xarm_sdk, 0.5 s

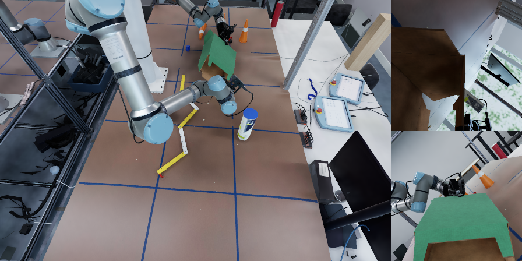R 522 -160 184, -7 98 -20, 74 -8 -66, 0. L 547 235 162, 23 -94 -27, 63 -7 77, 4. Camera 421 -1128 995, -4 57 -82, 100 7 0
right.set_servo_cartesian([521.5, -159.7, 184.4, -106.5, -46.3, 15.9])
right.set_gripper_position(0)
left.set_servo_cartesian([547.0, 234.6, 162.2, 109.3, 35.3, 25.0])
left.set_gripper_position(40)

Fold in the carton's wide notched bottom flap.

right.set_servo_cartesian([522.0, -67.8, 183.3, -109.1, -50.9, 17.4])
left.set_gripper_position(4)
